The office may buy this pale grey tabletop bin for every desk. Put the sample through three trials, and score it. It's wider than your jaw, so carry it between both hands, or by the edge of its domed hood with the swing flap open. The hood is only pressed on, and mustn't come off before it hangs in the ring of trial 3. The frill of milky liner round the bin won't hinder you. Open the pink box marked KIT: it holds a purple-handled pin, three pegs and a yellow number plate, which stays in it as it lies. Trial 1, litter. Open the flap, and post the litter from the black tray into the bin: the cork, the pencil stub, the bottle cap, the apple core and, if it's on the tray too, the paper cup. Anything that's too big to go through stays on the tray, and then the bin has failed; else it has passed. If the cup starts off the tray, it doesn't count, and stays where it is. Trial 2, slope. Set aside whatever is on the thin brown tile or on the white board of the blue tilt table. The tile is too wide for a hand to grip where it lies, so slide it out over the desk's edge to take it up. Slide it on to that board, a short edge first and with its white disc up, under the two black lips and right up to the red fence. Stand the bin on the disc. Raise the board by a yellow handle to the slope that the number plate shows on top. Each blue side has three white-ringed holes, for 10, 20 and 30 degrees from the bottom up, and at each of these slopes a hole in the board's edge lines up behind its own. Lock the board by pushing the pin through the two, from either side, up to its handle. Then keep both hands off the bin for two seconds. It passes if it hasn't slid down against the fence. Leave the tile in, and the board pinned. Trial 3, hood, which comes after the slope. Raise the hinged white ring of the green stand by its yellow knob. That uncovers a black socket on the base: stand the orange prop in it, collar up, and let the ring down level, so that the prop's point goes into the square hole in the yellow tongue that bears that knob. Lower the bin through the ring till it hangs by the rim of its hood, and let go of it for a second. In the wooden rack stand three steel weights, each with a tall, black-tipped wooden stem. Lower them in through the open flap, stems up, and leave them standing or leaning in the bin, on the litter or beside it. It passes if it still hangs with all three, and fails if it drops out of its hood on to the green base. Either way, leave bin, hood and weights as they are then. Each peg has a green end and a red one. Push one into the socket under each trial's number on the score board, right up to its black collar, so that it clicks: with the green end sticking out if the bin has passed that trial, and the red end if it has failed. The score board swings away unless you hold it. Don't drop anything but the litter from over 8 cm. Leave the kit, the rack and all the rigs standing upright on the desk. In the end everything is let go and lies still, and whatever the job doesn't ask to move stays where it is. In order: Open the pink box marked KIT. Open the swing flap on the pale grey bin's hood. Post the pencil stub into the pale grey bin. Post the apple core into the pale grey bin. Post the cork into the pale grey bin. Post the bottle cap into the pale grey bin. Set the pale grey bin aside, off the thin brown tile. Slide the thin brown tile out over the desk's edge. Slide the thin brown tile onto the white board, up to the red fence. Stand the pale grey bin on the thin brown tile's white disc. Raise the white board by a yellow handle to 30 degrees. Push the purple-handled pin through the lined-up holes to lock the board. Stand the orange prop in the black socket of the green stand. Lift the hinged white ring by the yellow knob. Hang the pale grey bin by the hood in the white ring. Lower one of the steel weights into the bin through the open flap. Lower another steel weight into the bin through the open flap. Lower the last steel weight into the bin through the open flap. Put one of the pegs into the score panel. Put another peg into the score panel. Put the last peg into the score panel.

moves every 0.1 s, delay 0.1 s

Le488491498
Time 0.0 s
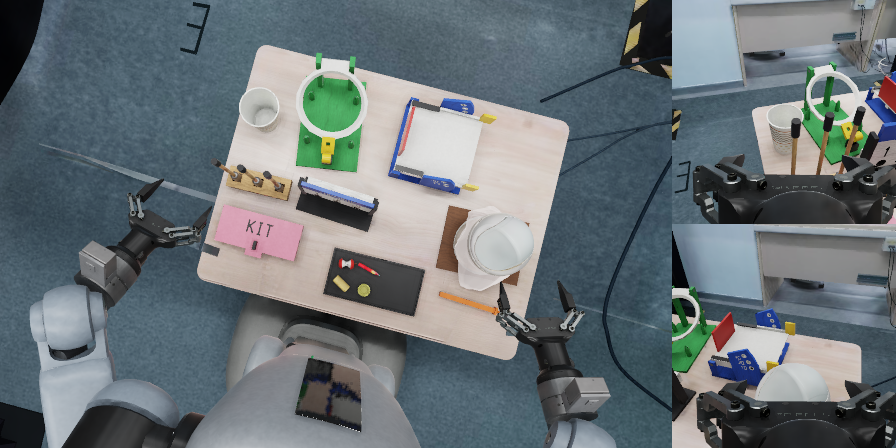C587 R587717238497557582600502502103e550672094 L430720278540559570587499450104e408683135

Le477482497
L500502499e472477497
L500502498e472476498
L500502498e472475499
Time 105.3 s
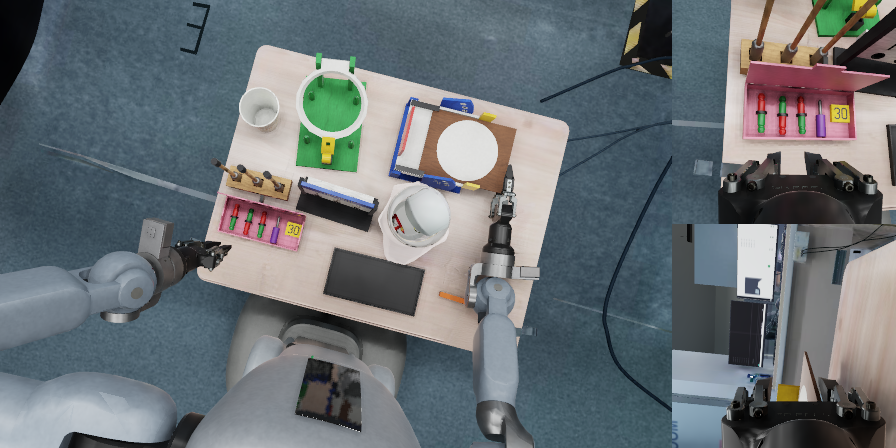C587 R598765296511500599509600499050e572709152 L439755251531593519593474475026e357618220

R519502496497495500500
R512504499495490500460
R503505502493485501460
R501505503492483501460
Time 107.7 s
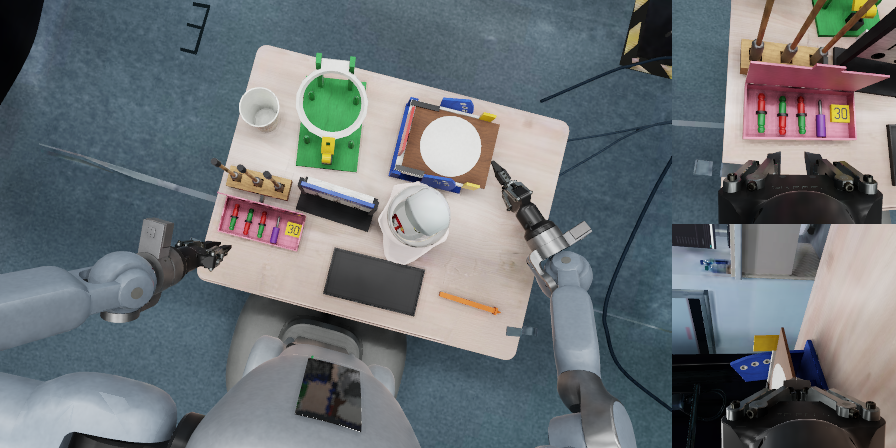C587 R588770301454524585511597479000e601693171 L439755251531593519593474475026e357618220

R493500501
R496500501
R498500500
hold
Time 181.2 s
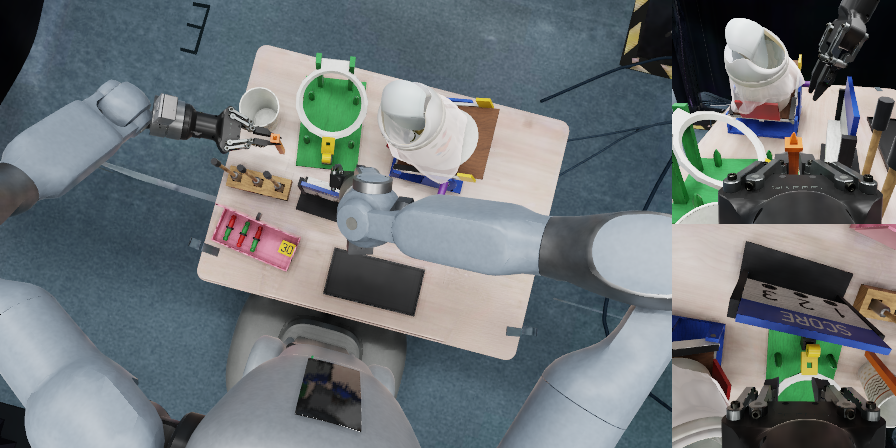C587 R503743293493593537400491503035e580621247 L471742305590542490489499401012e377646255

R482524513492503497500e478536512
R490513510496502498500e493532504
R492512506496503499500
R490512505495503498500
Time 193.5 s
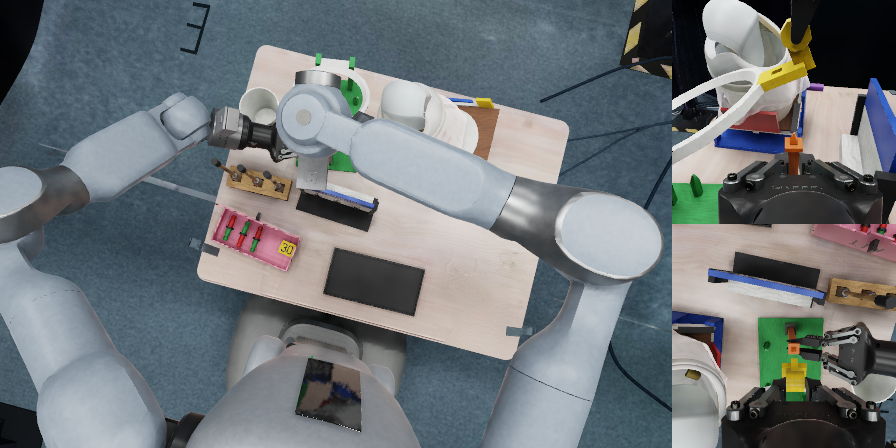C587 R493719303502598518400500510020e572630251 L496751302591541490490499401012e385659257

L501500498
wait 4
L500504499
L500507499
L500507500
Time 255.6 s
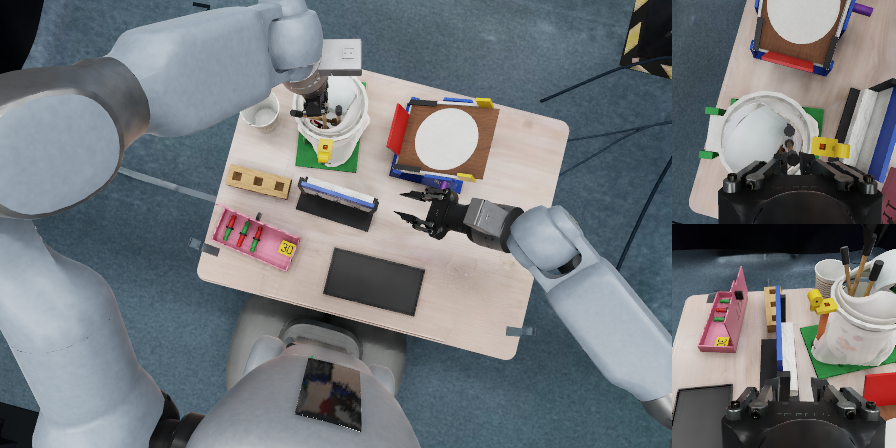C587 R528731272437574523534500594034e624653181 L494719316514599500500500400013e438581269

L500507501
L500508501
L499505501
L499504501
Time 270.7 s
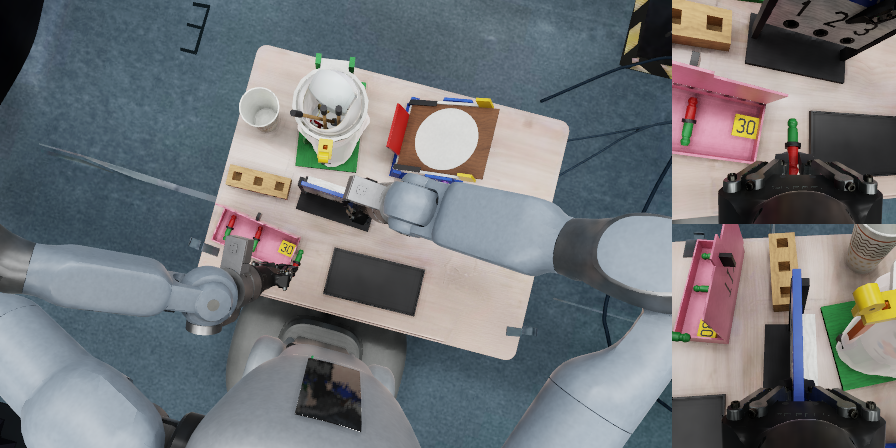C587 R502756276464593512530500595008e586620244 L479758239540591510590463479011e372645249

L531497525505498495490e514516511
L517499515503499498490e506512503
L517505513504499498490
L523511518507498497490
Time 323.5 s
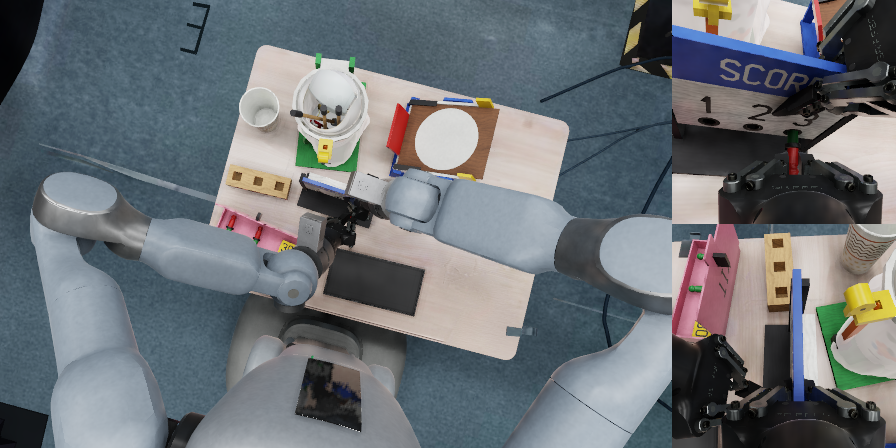C587 R503756278464593512530499595008e587622243 L510768269540582542591471471011e398673260

R498500497499500500493 L502499503499502491490
R498500496 L501498503496503486490
R498500495 L501498503493503484490e466492479
R498501495498499501493 L501498504493500486490e473495481
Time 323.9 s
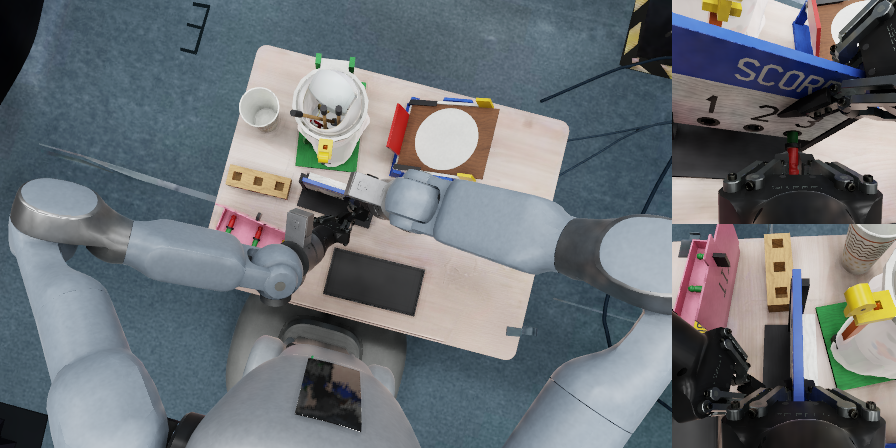C587 R503756278464593512530499595008e587622243 L510767269555576536584454470011e391670256

R498501494 L501497505493498489490
R498501494 L502497506497496496490
R498501494 L503498507501495501490
R498501494 L503498505505495507490
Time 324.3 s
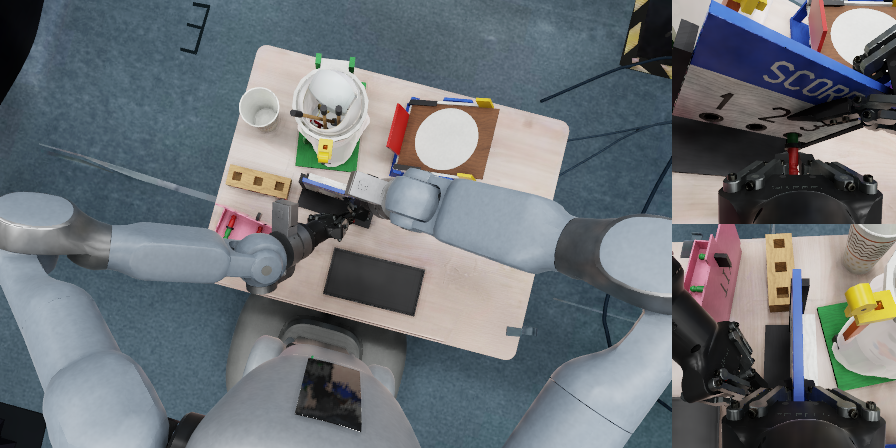C587 R502756278464592511529500596008e587622243 L511767269558574534581447476011e388670253

R498501494 L501499504509497512490
R498501494 L501499504510500514490
R498501494 L500499504510503514490
R498501494 L500499504505504510490e513505506
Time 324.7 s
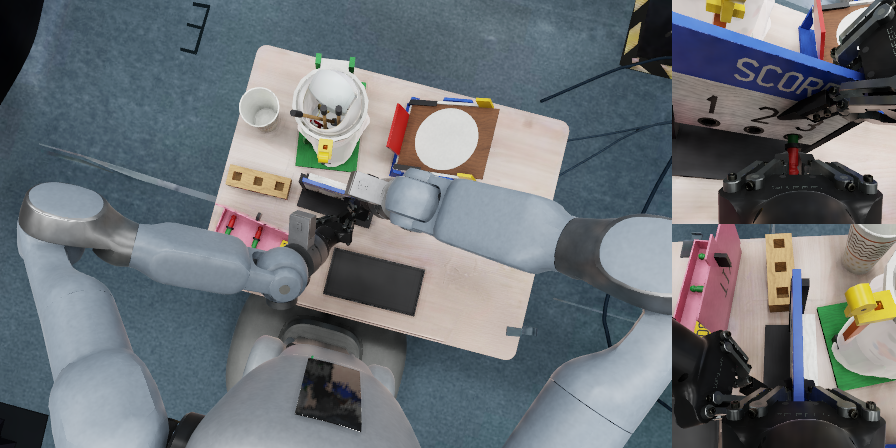C587 R503756278464592511529500596008e587622243 L511767270545578543589464472011e394673257

R498501494 L500499504501504506490e503501502
R498501494 L500498503497502498490
R498501494 L501497503494500493490
R498501494 L501497503493498487490
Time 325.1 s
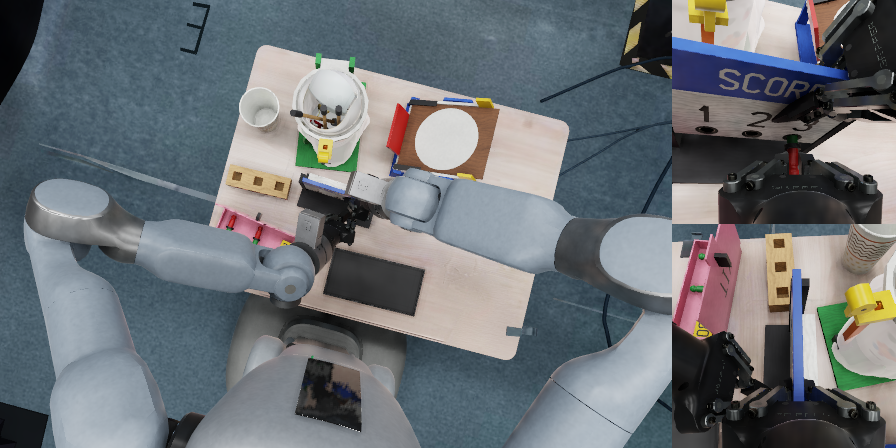C587 R502756278464592511529500596008e587622243 L511767270544581540589467468011e395673257

R498501494 L502497503493496484490
R498501494 L502498503496496485490
R498501494 L502498504499497487490
R498501494 L501498503501499494490
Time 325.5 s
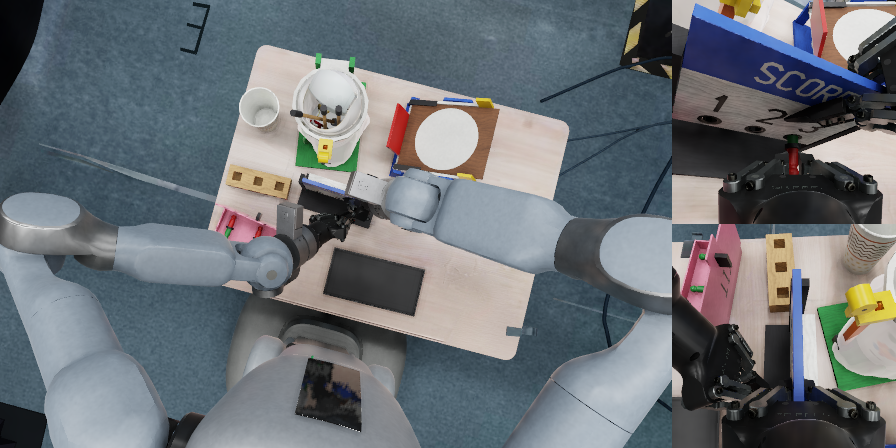C587 R502756278464592511529500596008e587622243 L511767270559572535580446475011e387672252

R498501494 L501499503503500501490e499504496
R498501494 L501498504504501508490e508507503
R498501494 L500498503505501513490
R498501494 L501498503503500509490
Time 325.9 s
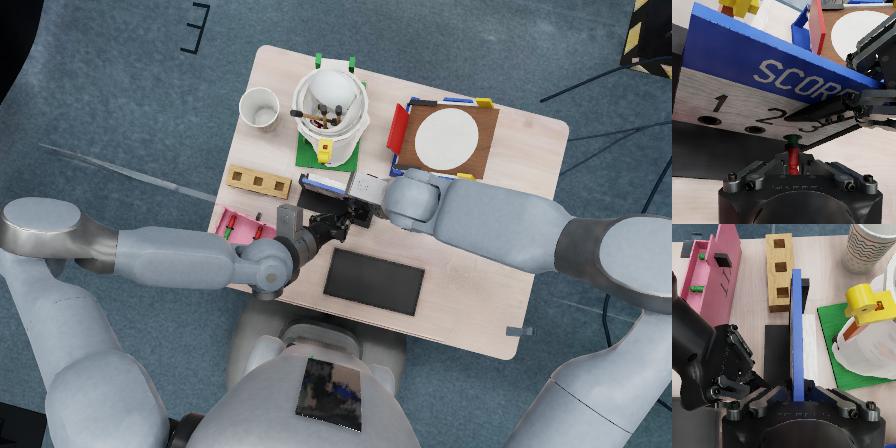C587 R502756278464592511529500596008e587622243 L511767270554575537584453473011e387673251

R498501494 L501498503
R499501496 L501498501
R499500498499500500493 L501499500
R500500500500500500493 L500500499
R501499502501501500493 L500500497500501500490
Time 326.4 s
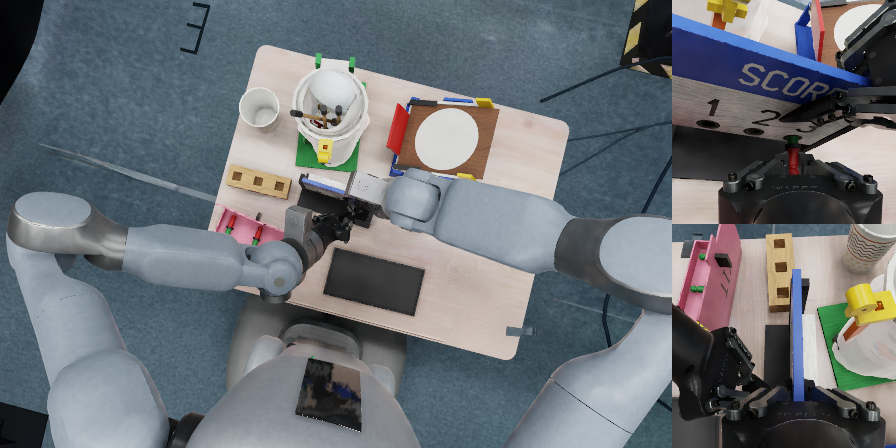C587 R502756278464592511529500596008e587622243 L511767270550577539586458472011e390674253

L500500497
hold
hold
hold
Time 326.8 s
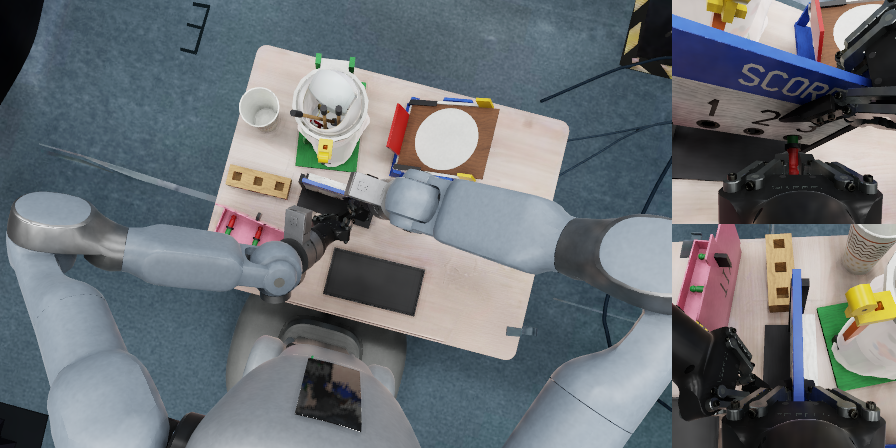C587 R502756278464592512530499595008e587622243 L511767270550577538586458472011e390674253

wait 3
R499500498499500500493 L500499502501500504490
R498501495 L500499504503499507490
R497501493498499500493 L501498505501499501490
R496502491497499501493 L502497506498499494490
R496502490497499501493 L502497507498499491490
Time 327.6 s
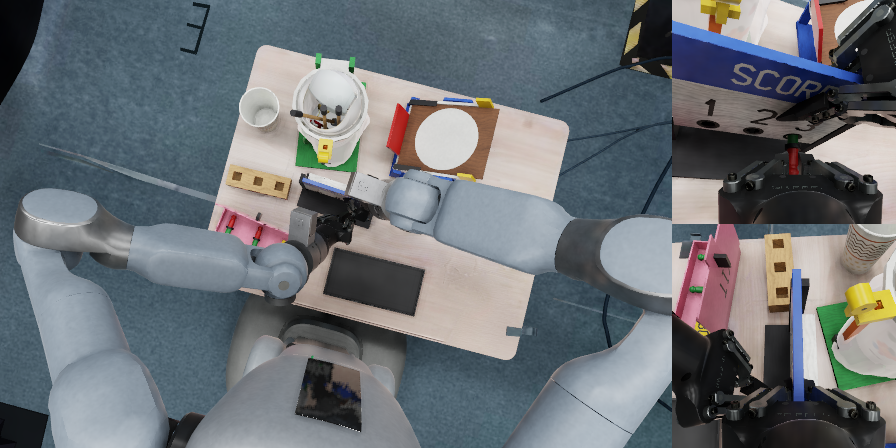C587 R502756277464592512530500595008e587622243 L511767269548579538587461472011e392674254

R496502489497499501493 L502497509500498490490
R495503489497499501493 L501497510502498497490
R495503488497499501493 L501497512504499505490
R496503488497499500493 L503497514505500509490
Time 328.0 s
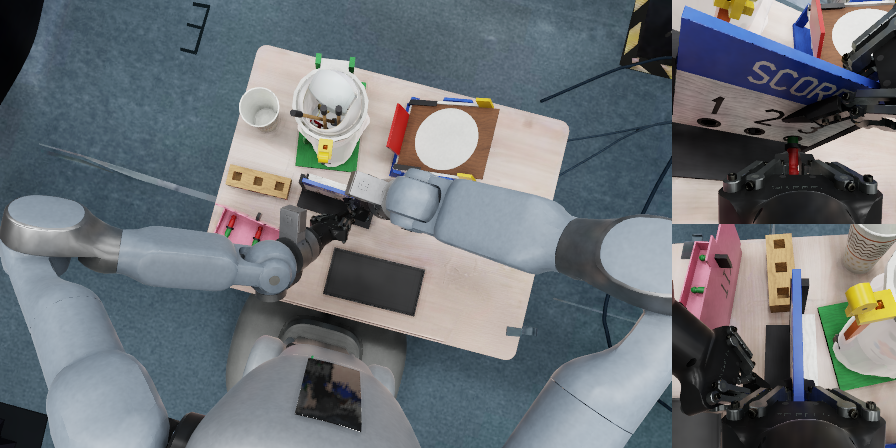C587 R502756277463592511530501595008e587622243 L511767270552577538586456472011e389674252

R495502488497498500493 L503497516504500509490e514506507
R495503487497498501493 L504496516502499501490e501503498
R495503487497499501493 L503496514501499496490
R495503487497499501493 L502496511502499497490
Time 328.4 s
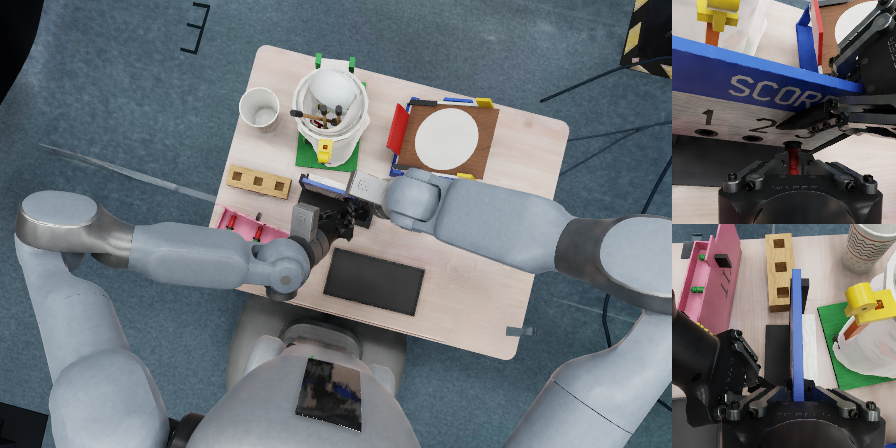C587 R502756277464592511530501595008e587622243 L511767271548579538587461471011e392675253

R495503487497499501493 L501496511
R495503487497499501493 L501496511
R495503487497499501493 L502496511
R495503487497499501493 L502496511
R495503487497499501493 L501496511
R495503487497499501493 L501496511
R495503487497499501493 L501496511
R495503487497499501493 L502496511
R495503487497499501493 L502496511
R495503487497499501493 L501496511
R495503487497499501493 L501496511
R495503487497499501493 L501496511e497509490
R495503487497499501493 L502496511e493518478
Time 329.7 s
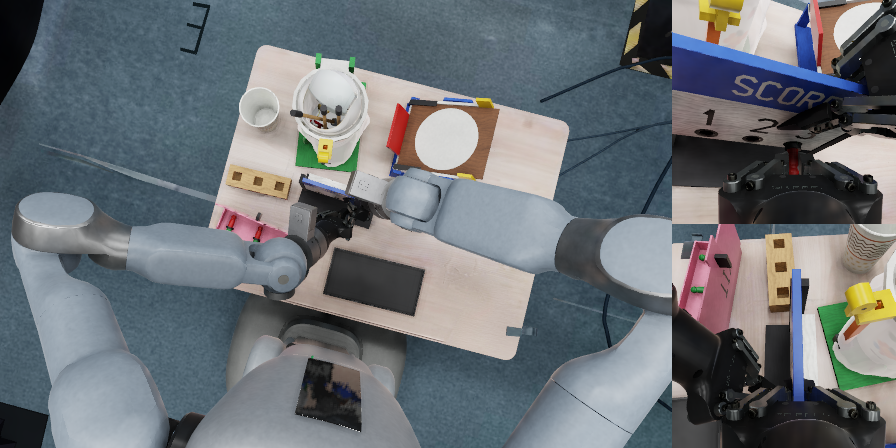C587 R502756277463592511530501595008e587622243 L511767272548579539587461471011e391676252

R495503487497499501493 L501497510e492522473
R495503487497499501493 L501497510e494521472
R495503487497499501493 L501497510e496521471
R495503487497499501493 L501497510e498521470
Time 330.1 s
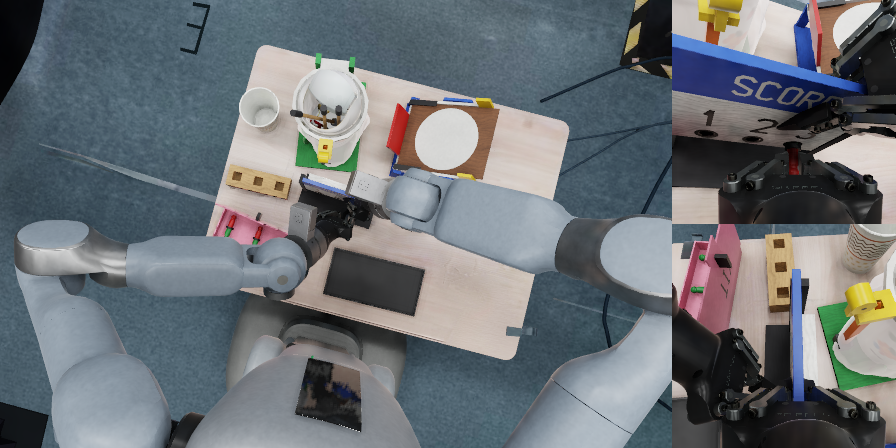C587 R502756277463592511530501595008e587622243 L511767272548579539587461470011e388684240

R495503487497499501493 L501497510e500521470
R495503487497499501493 L501497510e502520470
R495503487497499501493 L501497510e503520469
R495503487497499501493 L501497510e505518471
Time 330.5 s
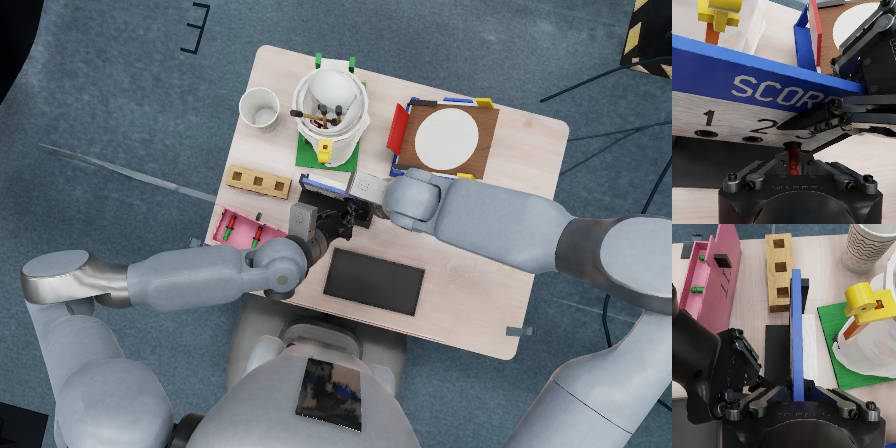C587 R502756278463592511530501595008e587622243 L511767272548579539587461470011e387691229

R495503487497499500493 L501497510
R495503487497498500493 L501497510
R495502487497498501493 L501496510
R495502487497499501493 L501496509
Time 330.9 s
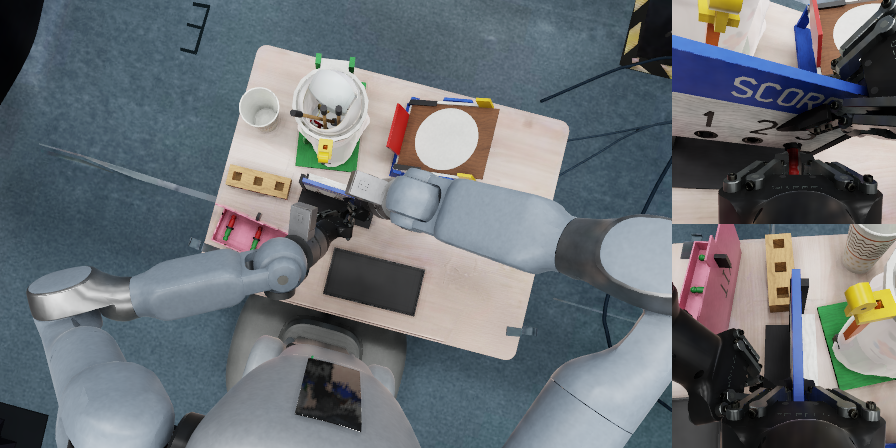C587 R502756277463592511530501595008e587622243 L511767272548578539587461470011e388695223

R495503487497499501493 L501497509
R495503487497499501493 L501497509
R495503487497499501493 L501496509
R495503487497499501493 L501496509
R495503487497499501493 L501497509
R495503487497499501493 L501497509
R495503487497499501493 L501496509
R495503487497499501493 L501496509
R495503487497499501493 L501497509
R495503487497499501493 L501497509
R495503487497499501493 L501496509
R495503487497499501493 L501496509
R495503487497499501493 L501497509
R495503487497499501493 L501497509
R495503487497499501493 L501496509
R495503487497499501493 L501496509
R495503487497499501493 L501497509
R495503487497499501493 L501497509
R495503487497499501493 L501496509
R495503487497499501493 L501496509
R495503487497499501493 L501497509
R495503487497499501493 L501497509
R495503487497499501493 L501496509
R495503487497499501493 L501496509
R495503487497499501493 L501497509
R495503487497499501493 L501497509
R495503487497499501493 L501496509
R495503487497499501493 L501496509
R495503487497499501493 L501497509
R495503487497499501493 L501497509
R495503487497499501493 L501496509
R495503487497499501493 L501496509
R495503487497499501493 L501497509
R495503487497499500493 L501497509
R495503487497499501493 L501496509
R495502487497498501493 L501496509
R495502487497498501493 L501497509
R495503487497499501493 L501497509
R495503487497499501493 L501496509
R495503487497499501493 L501496509
R495503487497499501493 L501497509
R495503487497499501493 L501497509
R495503487497499501493 L501496509
R495503487497499501493 L501496509
R495503487497499501493 L501497509
R495503487497499501493 L501497509
R495503487497499501493 L501496509
R495503487497499501493 L501496509
R496502489498499500493 L501497509501498500514
R497502491 L501497509501498500509
R496502490 L497492503501499499507
R496502490 L491488497
R496502490 L487484491502500500500
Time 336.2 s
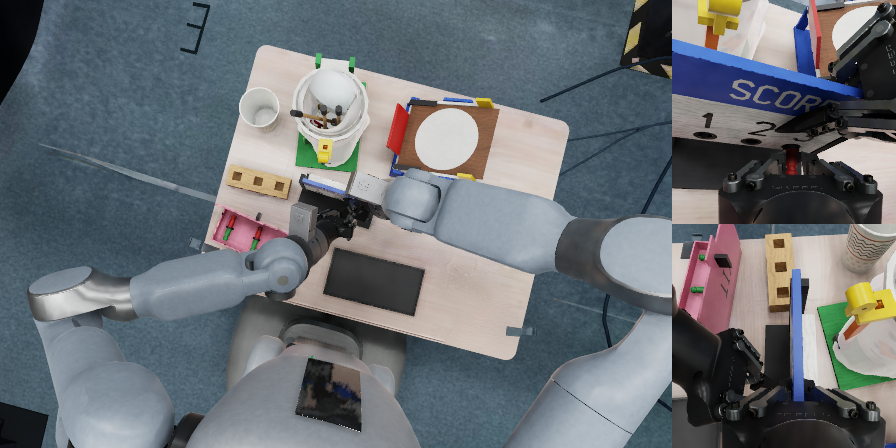C587 R502756277464592511530501595008e588622243 L511766272548578540587461471019e387694222

R496502491 L488485483501502500500
R496502491 L489488483504509500507
R497502491 L490489486507515501507
R497502491 L488492488509516502505
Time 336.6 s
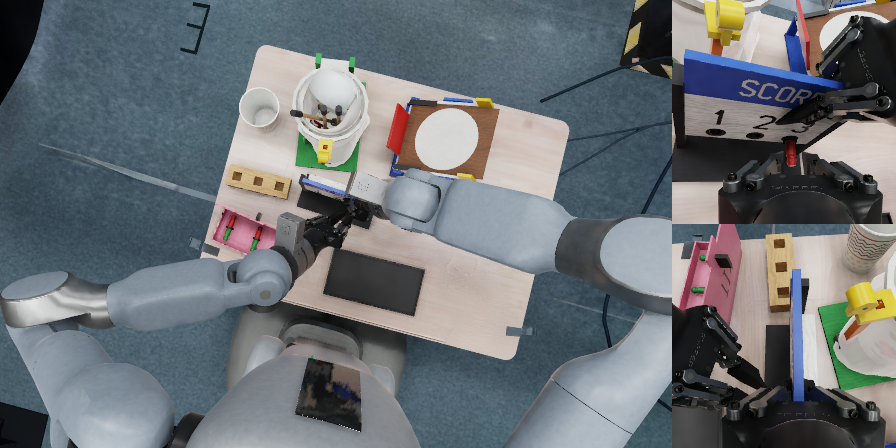C587 R502756277463592511530501595008e588622243 L505760266552576539583464458024e378686222

R496502491 L489491490509516502500
R496502491 L488493490509517502500
R497502491 L488492493510516502500
R497502491 L486494492510515502500
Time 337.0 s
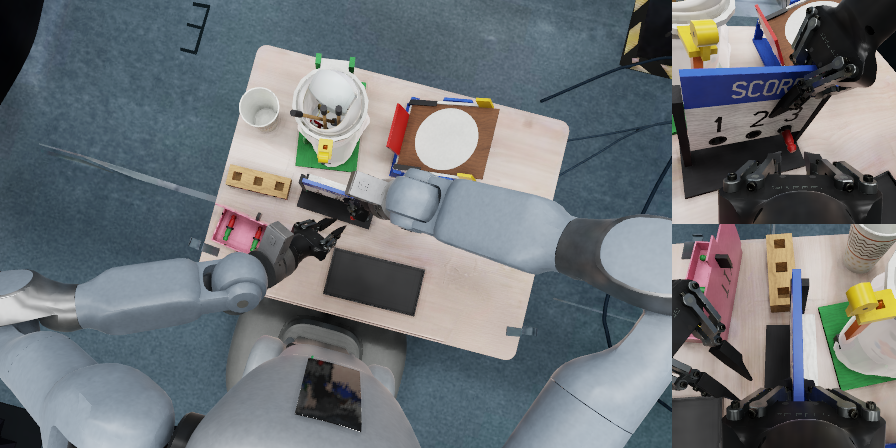C587 R502756277463592511530501595008e588622243 L501756263560572536571474435025e370675223

R497502491 L487494492510516502500
R497502491 L485495494510515503500
R496502491 L485495495511515503500
R497502491 L486495494511515503500
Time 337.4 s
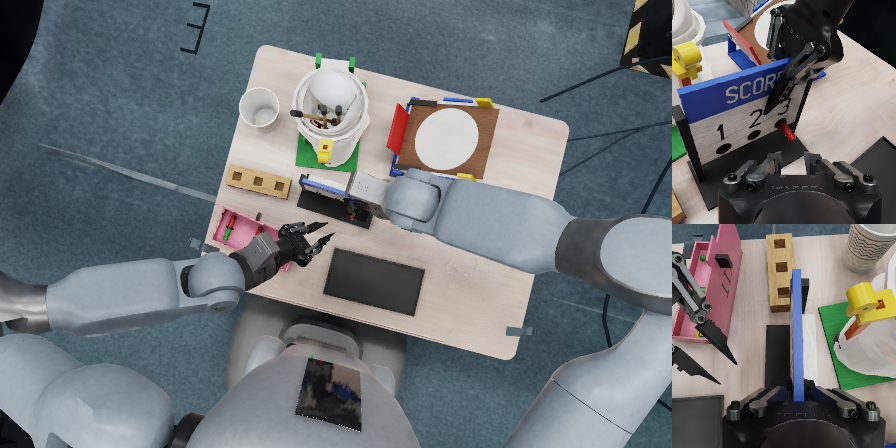C587 R502756277463592511530501595008e588622243 L496754260565569533556486419025e365666223

R497502491 L486496495511514503500
R497502491 L486496496511514503500
R497502491 L485497496511514504500
R497502491 L485497497511514504500
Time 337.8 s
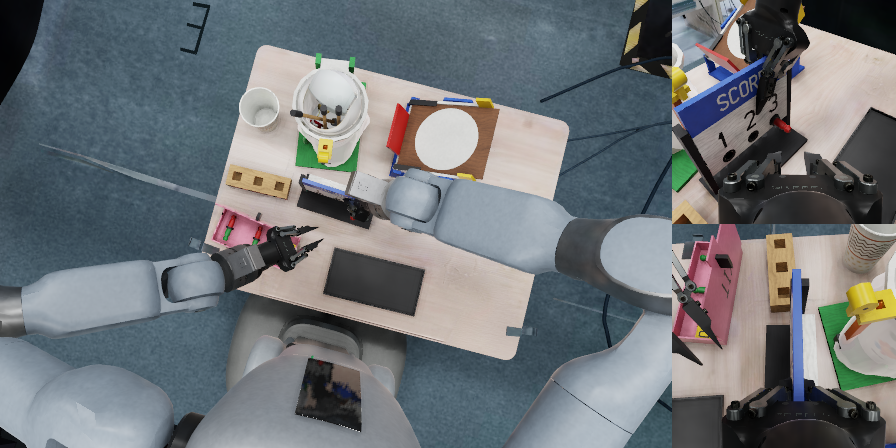C587 R502756277463592511530501595008e588622243 L490752257568567529535505406025e361655223

R497502492 L486497496511514504500
R497502492 L485497497512514505500
R497502492 L484498496512514506500
R497502492 L486498497511513506500
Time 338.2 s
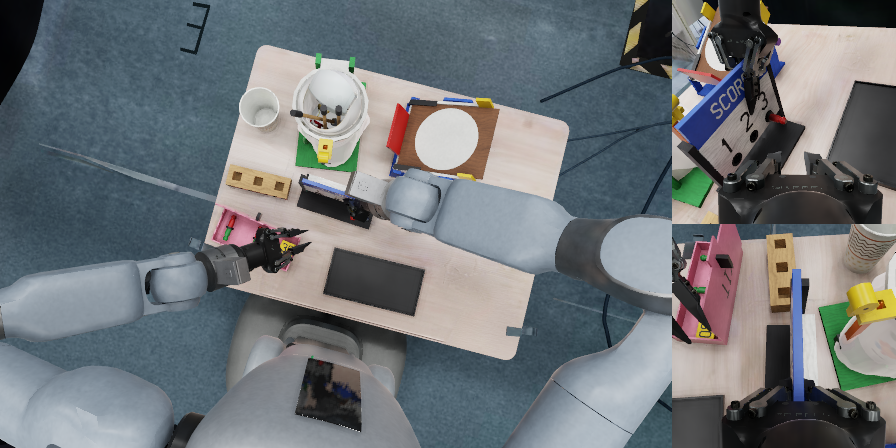C587 R502756277463592511530501595008e588622243 L483751255569567526513524404025e358648222

R497502492 L487499497511513506500
R497502492 L487499498511514506500
R497502492 L485500497511514507500
R497502492 L486500499511513507500
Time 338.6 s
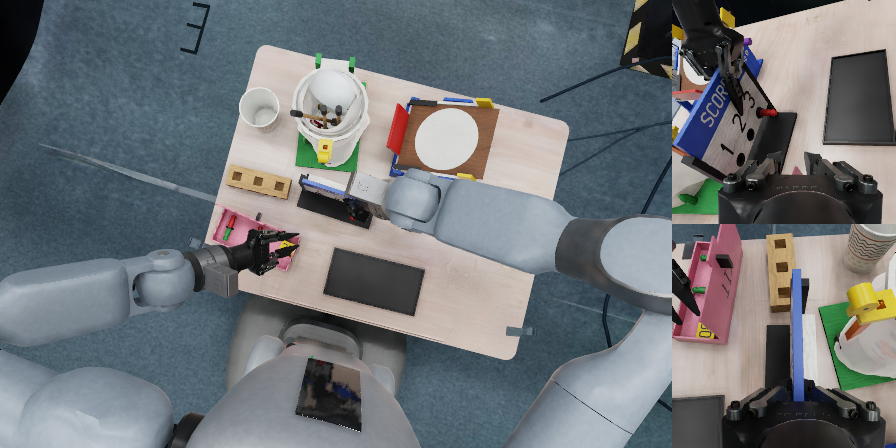C587 R502756277463592511530501595008e588622243 L478751254567570523490540409025e357642221

R497502492 L487501497510513507500
R497502492 L487502498510514508500
R497502492 L487502499509514508500
R497502492 L488502500509513508500
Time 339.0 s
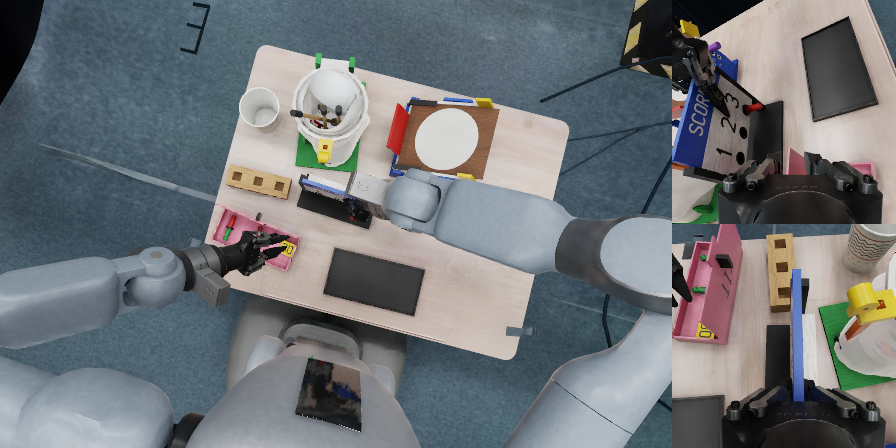C587 R502756277463592511530501595008e588622243 L472752252563575520467549419025e356638221

R497502492 L488503500510513508500
R497502492 L489504500509514509500
R497502492 L488505500508514509500
R497502492 L489504502509514509500
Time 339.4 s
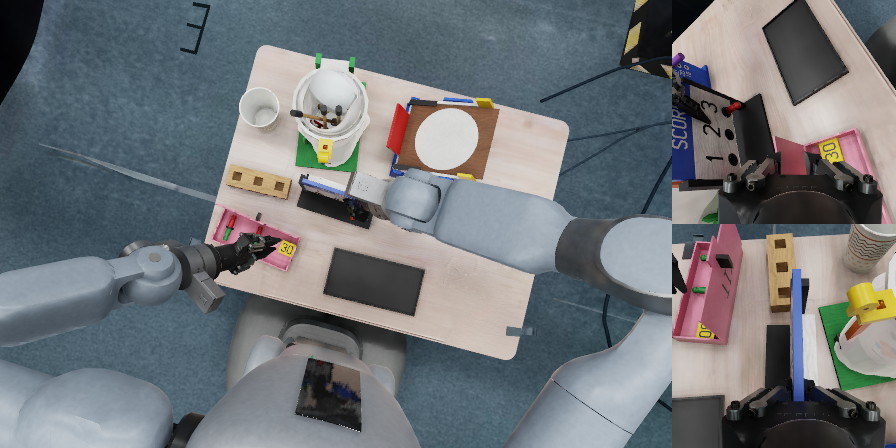C587 R502756277463592511530501595008e588622243 L467754252558580518448553433025e356636220

R497502492 L489505502508514509500
R497502492 L491505502507514510500
R497502492 L490506504507514510500
R497502492 L493506503507514509500
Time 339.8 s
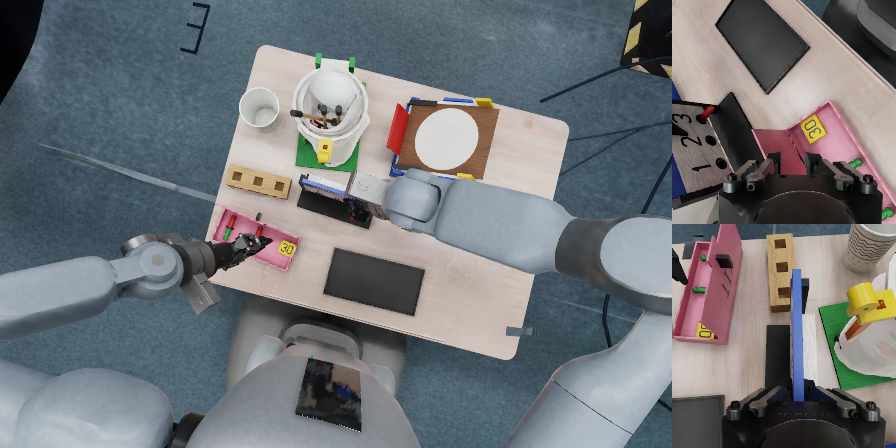C587 R502756277463592511530501595008e588622243 L462757252548587515425549455025e356637221

R497502492 L492507504506514510500
R497502492 L494507504505515510500
R497502492 L495507505506515510500
R497502492 L494508506505514510500
